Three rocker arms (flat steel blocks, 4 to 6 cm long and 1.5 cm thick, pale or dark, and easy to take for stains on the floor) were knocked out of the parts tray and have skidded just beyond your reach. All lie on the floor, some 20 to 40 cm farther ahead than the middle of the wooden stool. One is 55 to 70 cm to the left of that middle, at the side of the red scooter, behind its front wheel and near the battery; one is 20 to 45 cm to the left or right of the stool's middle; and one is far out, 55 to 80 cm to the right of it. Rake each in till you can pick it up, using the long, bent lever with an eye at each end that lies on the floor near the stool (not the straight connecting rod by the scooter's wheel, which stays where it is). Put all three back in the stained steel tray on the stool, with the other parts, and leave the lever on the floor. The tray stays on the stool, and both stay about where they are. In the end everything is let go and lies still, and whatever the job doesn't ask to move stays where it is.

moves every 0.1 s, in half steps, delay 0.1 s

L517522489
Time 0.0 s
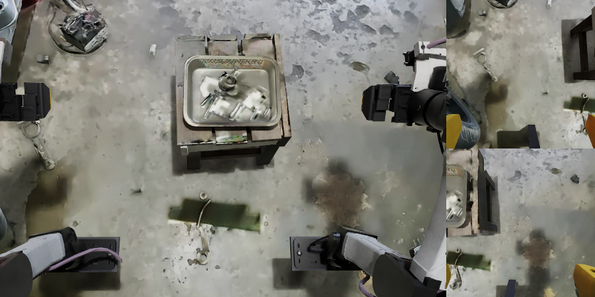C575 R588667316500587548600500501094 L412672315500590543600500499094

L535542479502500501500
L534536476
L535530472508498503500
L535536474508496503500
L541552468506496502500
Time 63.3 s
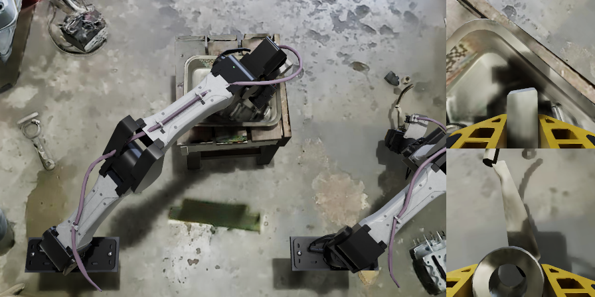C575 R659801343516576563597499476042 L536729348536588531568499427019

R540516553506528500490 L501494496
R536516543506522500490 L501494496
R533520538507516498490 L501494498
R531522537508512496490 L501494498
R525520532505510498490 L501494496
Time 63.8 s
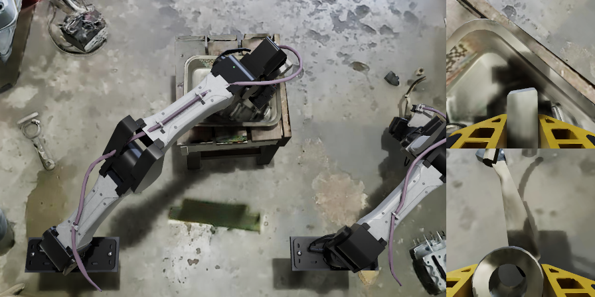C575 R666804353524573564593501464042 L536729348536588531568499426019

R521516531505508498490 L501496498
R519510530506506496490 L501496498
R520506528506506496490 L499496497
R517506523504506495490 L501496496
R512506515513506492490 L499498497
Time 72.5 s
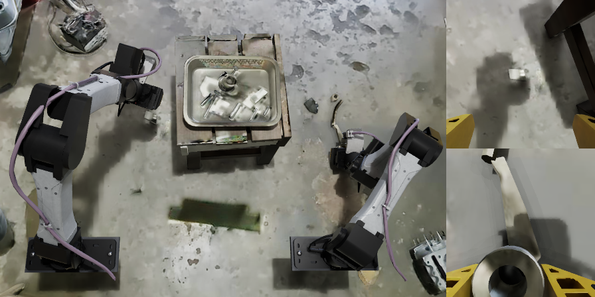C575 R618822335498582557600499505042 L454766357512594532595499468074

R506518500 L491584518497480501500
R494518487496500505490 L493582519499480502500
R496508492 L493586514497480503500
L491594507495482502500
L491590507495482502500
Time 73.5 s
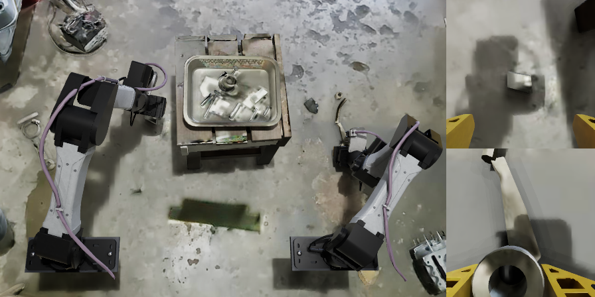C575 R620824336498581558600500503042 L453795360507595529598499481074

L494544498499494502500
L494538498499494502500
L494534498499494502500
L494532498499494502500
L494534498497494501500
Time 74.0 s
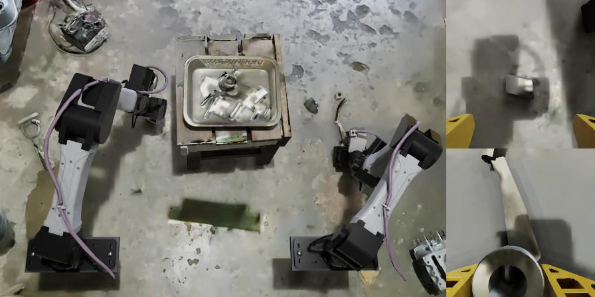C575 R620824336498581558600500503042 L453800360507595530598499482074

L495534496497494503500
L495528496497494501500
L495522496499494502500
L495518496499494502500
L495518496499494502500
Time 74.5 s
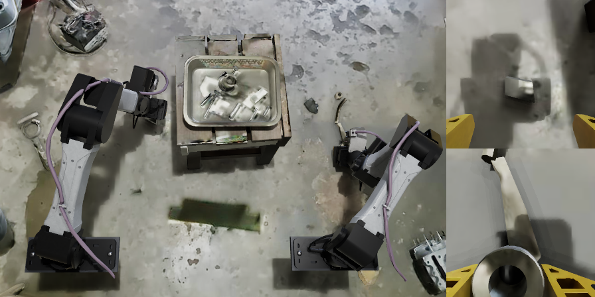C575 R620824336498581558600500503042 L453802361507595530598499482074

L494518494497494503500
L494518494497494503500
L494518494497494501500
L494518494497494503500
L495520492497494503500
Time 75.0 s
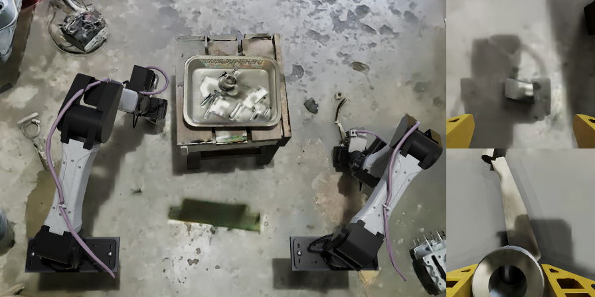C575 R620824336498581558600500503042 L453802361506595530598499482074

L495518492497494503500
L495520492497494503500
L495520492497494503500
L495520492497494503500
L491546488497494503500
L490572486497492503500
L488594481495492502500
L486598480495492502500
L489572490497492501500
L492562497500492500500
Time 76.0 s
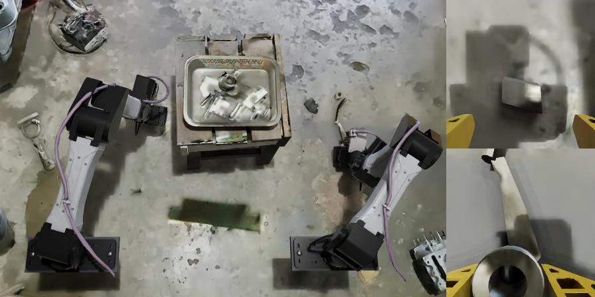C575 R620824336498581558600500504042 L452816359505596528599500485074

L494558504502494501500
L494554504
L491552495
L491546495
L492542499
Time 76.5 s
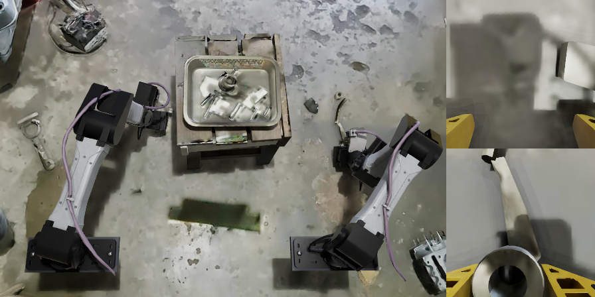C575 R620824336498581558600500504042 L452827359505596528599499486074

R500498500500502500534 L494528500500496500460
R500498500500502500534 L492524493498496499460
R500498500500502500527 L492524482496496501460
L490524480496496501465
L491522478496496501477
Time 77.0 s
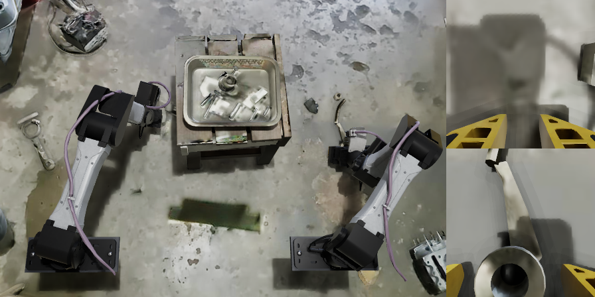C575 R620824336497581558600501504074 L453828361505595531599500486012

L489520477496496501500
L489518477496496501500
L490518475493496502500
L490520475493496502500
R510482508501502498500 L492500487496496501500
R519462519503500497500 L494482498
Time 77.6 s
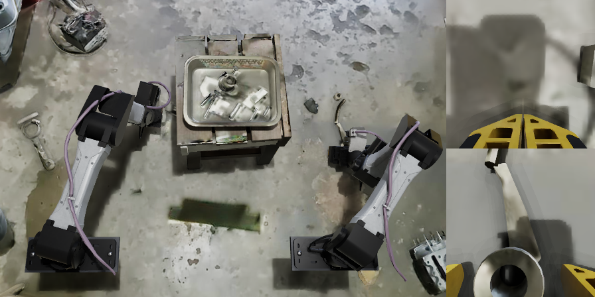C575 R620824336497581559600501504074 L453828362505595531599500486000

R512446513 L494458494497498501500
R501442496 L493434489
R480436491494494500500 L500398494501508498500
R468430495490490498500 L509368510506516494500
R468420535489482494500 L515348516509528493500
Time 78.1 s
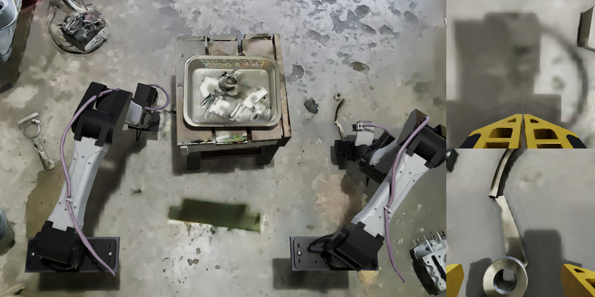C575 R621811338498580560600499504074 L451822356504596526599500485000

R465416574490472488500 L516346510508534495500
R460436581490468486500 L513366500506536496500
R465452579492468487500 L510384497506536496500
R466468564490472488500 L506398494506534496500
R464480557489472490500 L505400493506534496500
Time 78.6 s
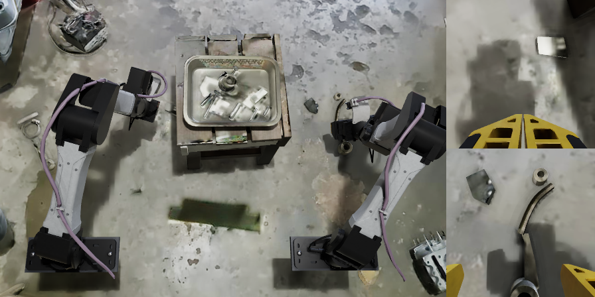C575 R613797351491585552598499520074 L454796357510595529594500467000

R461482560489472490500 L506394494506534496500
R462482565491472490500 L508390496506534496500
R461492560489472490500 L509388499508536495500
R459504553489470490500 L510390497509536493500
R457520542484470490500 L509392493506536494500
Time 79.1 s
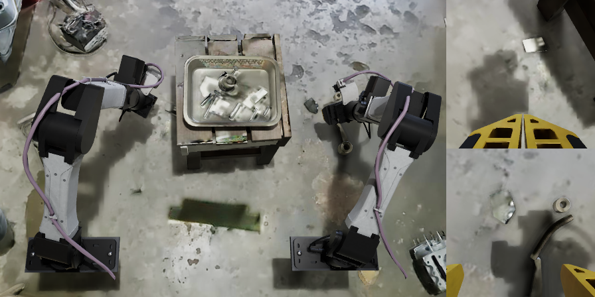C575 R605793363485590542593499536074 L455778356517595527586500449000

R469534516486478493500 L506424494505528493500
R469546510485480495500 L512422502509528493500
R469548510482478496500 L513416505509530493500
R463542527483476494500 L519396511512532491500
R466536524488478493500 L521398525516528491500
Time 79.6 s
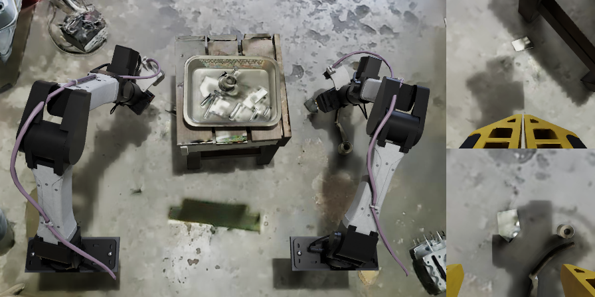C575 R599792372483593534588499548074 L456766353522595523576498435000

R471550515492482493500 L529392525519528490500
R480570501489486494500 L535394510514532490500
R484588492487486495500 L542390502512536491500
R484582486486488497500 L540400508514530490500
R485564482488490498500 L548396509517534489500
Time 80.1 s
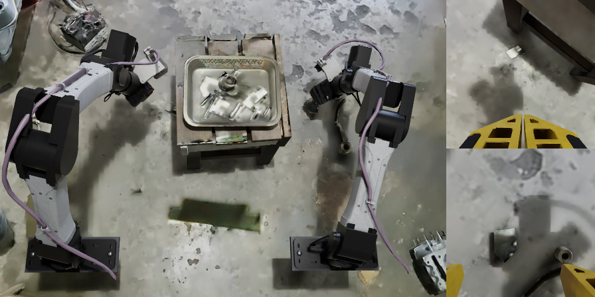C575 R595796379483593531584497555074 L459751354528594521564498423000

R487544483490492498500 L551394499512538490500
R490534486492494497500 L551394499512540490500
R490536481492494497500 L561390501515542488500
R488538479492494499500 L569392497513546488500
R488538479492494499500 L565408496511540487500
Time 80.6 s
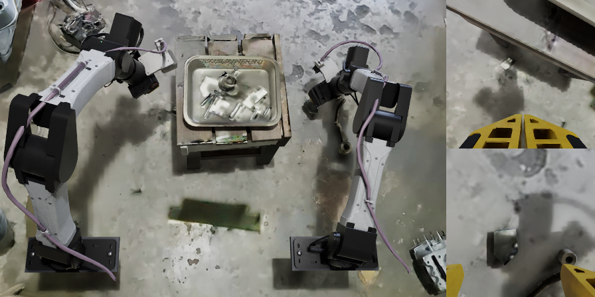C575 R595798379483594530583498556074 L467737353533593515547498412000

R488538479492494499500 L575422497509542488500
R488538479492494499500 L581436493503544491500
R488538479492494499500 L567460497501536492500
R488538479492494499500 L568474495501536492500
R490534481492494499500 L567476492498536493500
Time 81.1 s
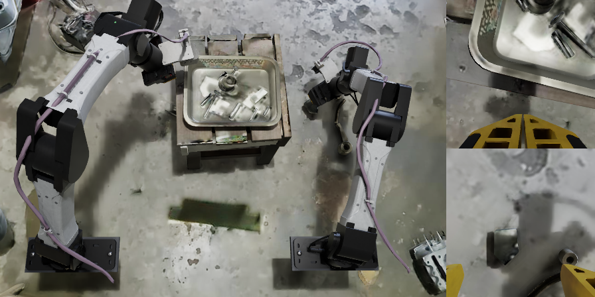C575 R595799378483594529583498556074 L480723353539592509524500403000

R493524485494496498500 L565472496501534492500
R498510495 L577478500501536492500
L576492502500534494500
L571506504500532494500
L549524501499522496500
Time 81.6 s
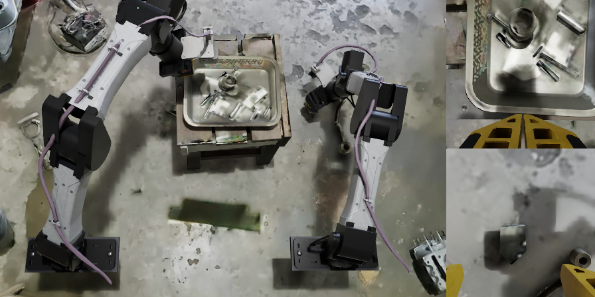C575 R594802376482595526582499558074 L492719354540592501504500400000

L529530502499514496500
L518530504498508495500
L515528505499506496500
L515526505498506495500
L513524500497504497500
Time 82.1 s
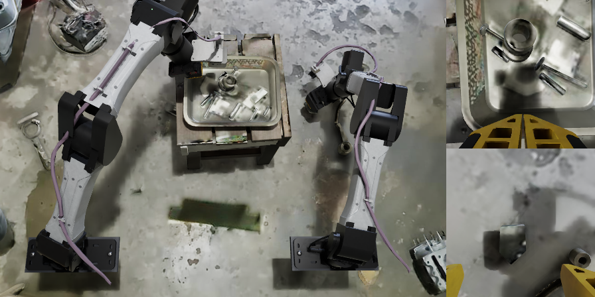C575 R594802376483595526582499558074 L496723355540592499498500400000

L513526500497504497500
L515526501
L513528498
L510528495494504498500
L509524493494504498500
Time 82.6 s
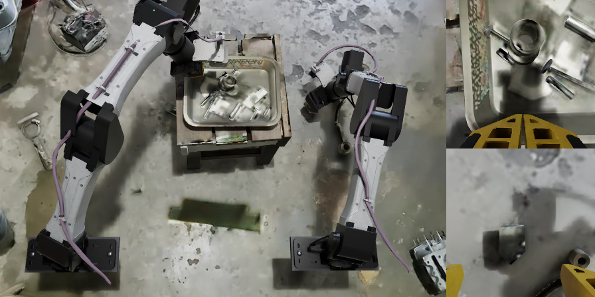C575 R594802376483595526582499558074 L497725356540591500498502400000

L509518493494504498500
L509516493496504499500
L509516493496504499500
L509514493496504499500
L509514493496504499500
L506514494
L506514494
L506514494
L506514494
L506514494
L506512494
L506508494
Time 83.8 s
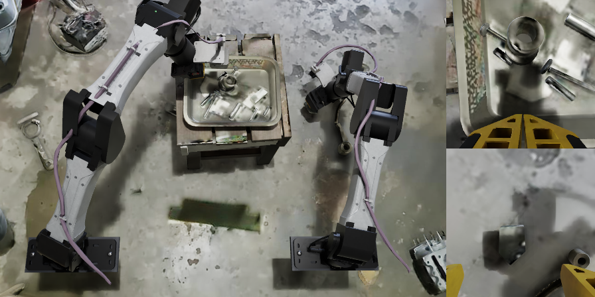C575 R594802376483595526582499558074 L497727356540592499497501400000

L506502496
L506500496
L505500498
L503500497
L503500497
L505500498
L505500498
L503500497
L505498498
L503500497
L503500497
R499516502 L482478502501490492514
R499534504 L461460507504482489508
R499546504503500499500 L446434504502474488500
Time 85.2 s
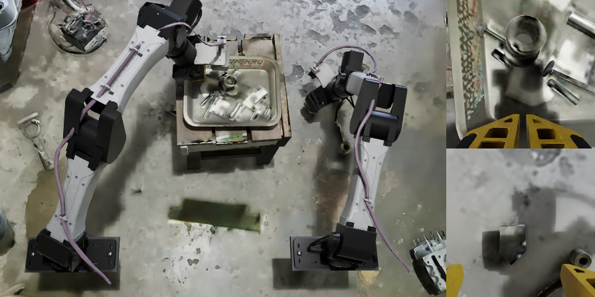C575 R594804376483595526582499558074 L497731356540592498496500400007

R498554510 L425410513508464484505
R499556515507500498500 L415408516511458483508
R501544520507500498500 L424430504505462485505
R503540520 L425460501500460487509
R506534525 L423482500498456487509
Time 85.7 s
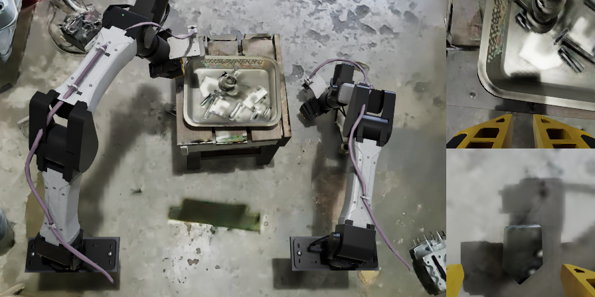C575 R592819372482595524581500558074 L483724358544589510516503401017

R507518528507500498500 L439482499498462489500
R505514521 L437488503500458489508
R505512521504500499500 L438496507506456489508
R505506523 L446494502503462492500
R504508518 L446508504501458492507
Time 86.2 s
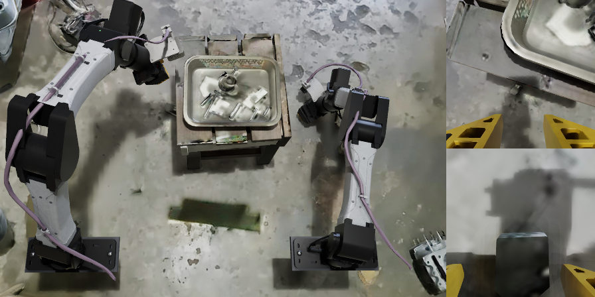C575 R592826373483595525581500558074 L472730359545587521538502408030

R503510516502500501500 L447522511505456491507
R503510514 L452518504502460494500
R502510507 L456530499495460496507
R502510501 L463536504498462495507
R501510498 L463552502495460496500
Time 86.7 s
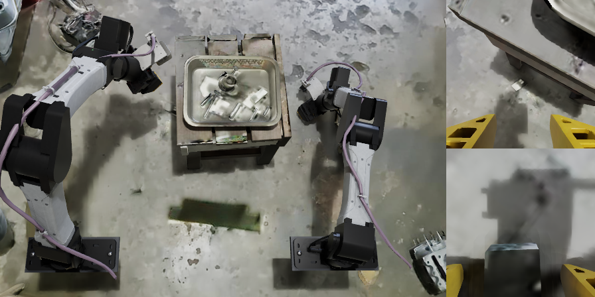C575 R592827375482595526581499558074 L466740361543585531556502417041

R501510498 L463548497492464497500
R501510496498500499460 L467564499492464497506
R501510496498500499460 L467580499492464497506
R503510497498500499460 L466598494492462499500
R503510497498500499462 L468582488490468498500
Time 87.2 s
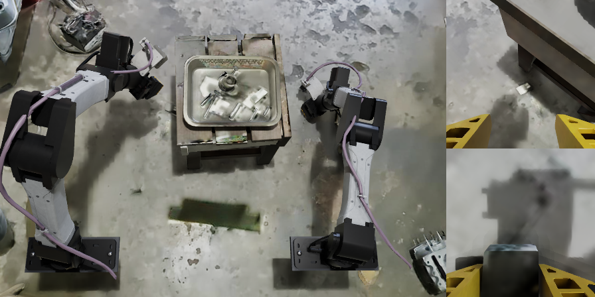C575 R592827375482595526581499559038 L463748362541582540568502427048

R503510497498500499462 L472580490492468499505
R503510497498500499462 L477578498496468499505
R503510497 L480590497496466499500
R503510497 L476580489492470499500
R503510497 L480580491494470500505
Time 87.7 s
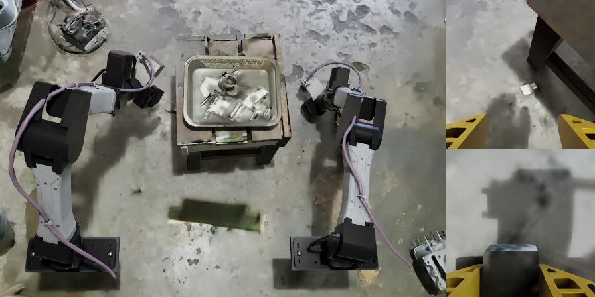C575 R592827375482595526581499559038 L460767363535581547580500440052

R503510497 L486576503499468497505
R503510497 L487584506499466497500
R503510497 L487594502496466499500
R503510497 L488588509500466500500
R502510494 L491570518503468499500
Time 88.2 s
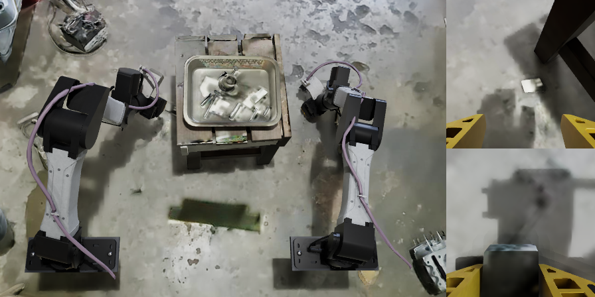C575 R592827376482595526581499559038 L459785363529581551588499452056

R505494504501502498490 L497564520504470499506
R507480515503502499490 L499566521504470499506
R508472520505502498490 L501562515503474499500
R507450517 L510562512500478500500
R506428513 L522560514502482501500
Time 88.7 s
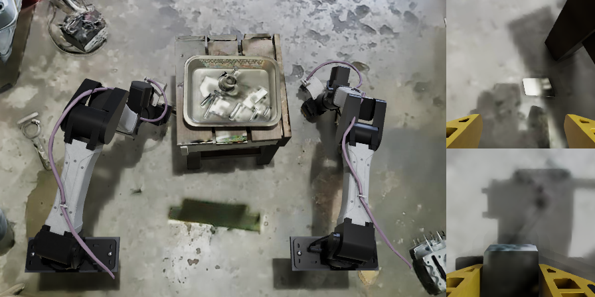C575 R592827376482595526581499559038 L461802363523581555593499463061

R505424515 L521540518504486499500
R504396529509504499490 L510518514504488499500
R502368541513506498490 L496498516504488499500
R501354551517508500490 L493488521506488500500
R505374563520508499490 L493488519504490499500
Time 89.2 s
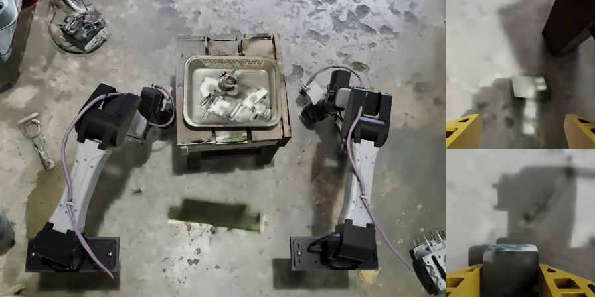C575 R591821368482596520581503558038 L465810363521581555594499466061

R499376555517510500490 L492490516504492499500
R495376532513510500490 L494490517504492499500
R489370524511510500490 L493490514504492501500
R488356532513510500490 L493490514504492501500
R488350534513512500490 L493492514504492501500
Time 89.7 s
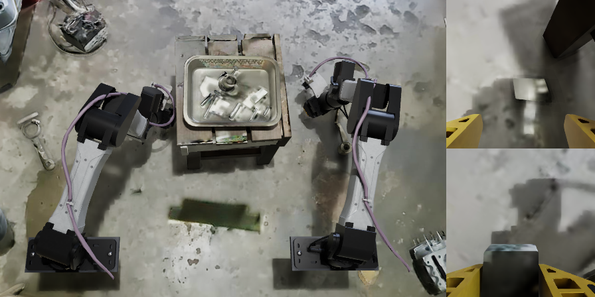C575 R589807369483596522583502556038 L465810363520581555594499467061

R488352528513514500490 L493490514504492499500
R488356521511514500490 L493490514504492499500
R486360514508514501490 L493492512504492499500
R484362514510514502490 L493492512504492499500
R486360514511514500490 L493492512502492501500
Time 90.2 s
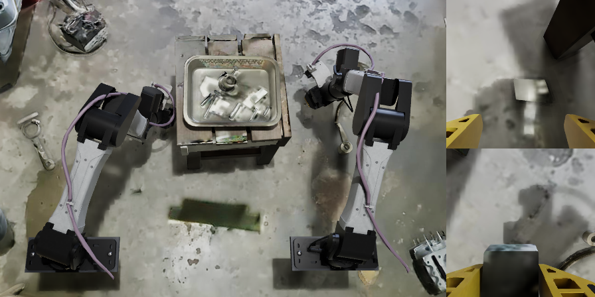C575 R586788368484596524585501552038 L465810364520581556594499467061

R484358514511514500490 L493494512502492501500
R485358512513514500490 L493492512502492501500
R491386514513512500490 L492494510502492501500
R488388510510512502490 L492494510502492501500
R484386503508514501490 L492494510502492501500
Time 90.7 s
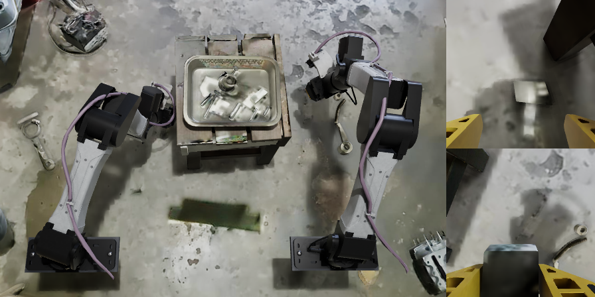C575 R583771368486596526588500548038 L465809364521580556594499467061

R479372499508514501490 L492494510502492501500
R485386512513512500490 L492494510502492501500
R486382516516512502490 L492494510502492501500
R483382511515514501490 L493494508502494501500
R478370509515514501490 L495496507
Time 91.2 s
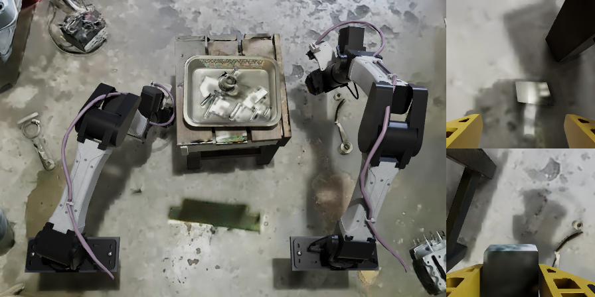C575 R579758366487596525590501544038 L464809364519580557595499468061

R478378513516512502490 L496496505
R476376515516514502490 L498496506
R473374511515516501490 L499496504
R467362514516516502490 L499496504
R472366524523514502490 L499496504
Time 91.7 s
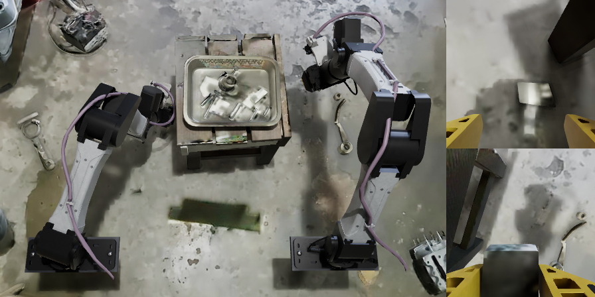C575 R573746363488597523592502540038 L464809365519580557595500469061

R468364525525516503490 L499496504
R460366515520518503490 L499496504
R450366508518518502490 L499496504
R463382514520516503490 L499496504
R457386512520516503490 L499496504
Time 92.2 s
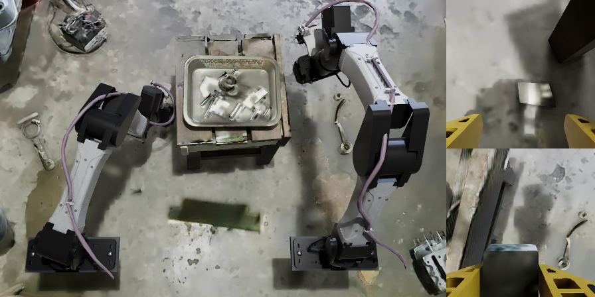C575 R564733363489596525593501536038 L464809365518580557595500469061

R449392507516518504490 L499496504
R435392502514520503490 L499496502
R423402506516520504490 L501496503
R421414506516522504490 L501496503
R427430503511522504490 L501496503
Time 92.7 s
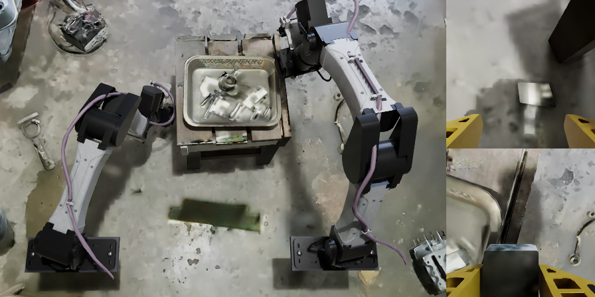C575 R550724361491596525595501531038 L464809365518580557595500470061

R427448503509524503490 L501496503
R431466507509524503490 L501496503
R439486504508522503490 L499496504
R461488503506520502490 L499496502
R482490508508516503490 L501496503
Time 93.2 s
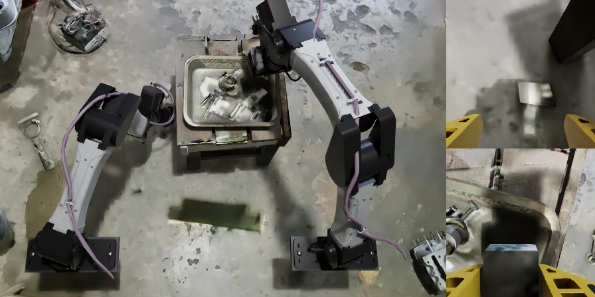C575 R534722359493596526597501525038 L464809365518580557595500470061

R495490515510514502490 L501496503
R498494516510510502490 L501496503
R501502509508508501490 L501496503
R501506503504506501490
R503508497502506501490 L501496503
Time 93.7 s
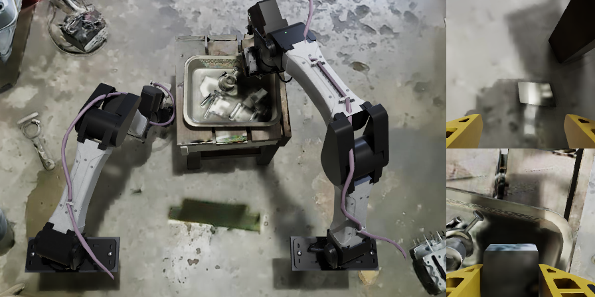C575 R532724361493595529598501521038 L464809365518580557595500470061

R501506498504506501490 L501496503
R501508498504506501490 L501496503
R501506496503506499490 L501496503
L501496503
R503494499504506499490 L499496502
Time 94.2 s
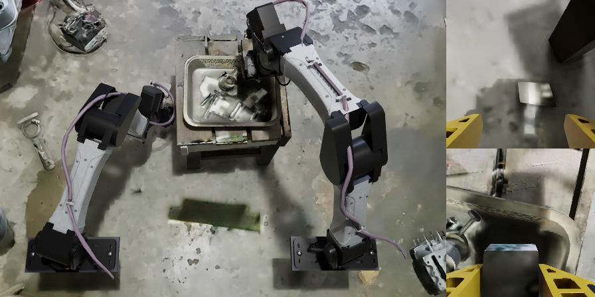C575 R532729361494596529598500521038 L464809365518580557595500470061

R504490501504506501490 L499496504
R504488499504506501490 L501498503
R504486499504504501490 L501498503
R504488499504504501490 L501496503
R504488499504504501490 L501496503
R504486499504506501490
R504486501504504501490
R504486501504504501490
R504486501504504501490
R504486501504504501490
R504486501504506501490
R504486501504504501490 L514524507500498500500
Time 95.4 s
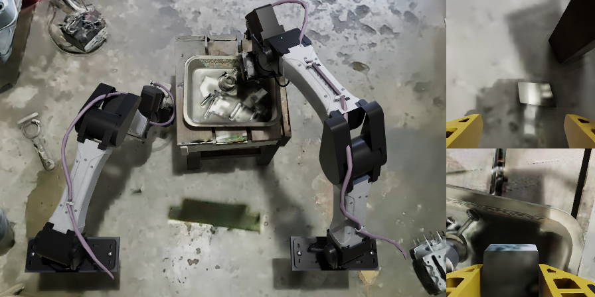C575 R532729361494596529598500520038 L464809365518580557595500470061

R504486501 L529550513500496500500
R504486501 L525552507
R503514503504504501490 L516590478490496503500
R503542503506506502490 L506616466488496504500
R504552499 L500610470490496503500
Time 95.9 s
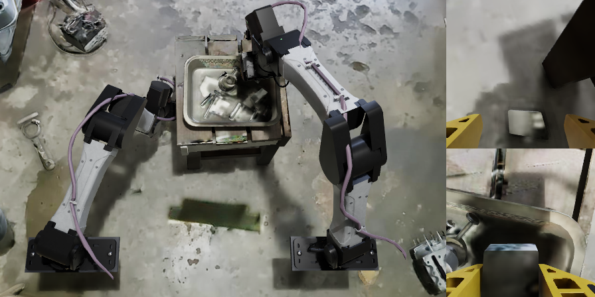C575 R531731362493595531598501520038 L470812372519577561596499471061

R506550496 L495596466490498505500
R505542498 L494580470492500504500
R505538498 L494572475495500502500
R505524498497502497514 L494560470493500502460
R505514498499502497508 L493552468492500504460
